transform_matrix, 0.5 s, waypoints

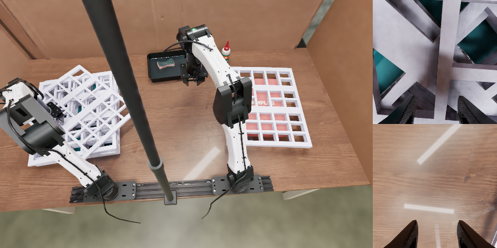R 391 -96 188, 7 0 -100, 3 -100 0, 38. L 280 488 94, 4 4 -100, 77 -64 0, 40. Camera -162 -45 873, 47 -2 -88, -5 -100 -1
right matrix: 0.997 0.028 0.067 0.391 0.028 -1.000 0.005 -0.096 0.067 -0.003 -0.998 0.188; gripper: 0.038
left matrix: 0.637 0.770 0.037 0.280 0.769 -0.638 0.041 0.488 0.055 0.002 -0.998 0.094; gripper: 0.040

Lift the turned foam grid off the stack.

right matrix: 0.998 0.034 0.061 0.391 0.035 -0.999 -0.004 -0.092 0.061 0.006 -0.998 0.183; gripper: 0.039
left matrix: 0.639 0.769 0.040 0.284 0.767 -0.640 0.043 0.489 0.058 0.003 -0.998 0.094
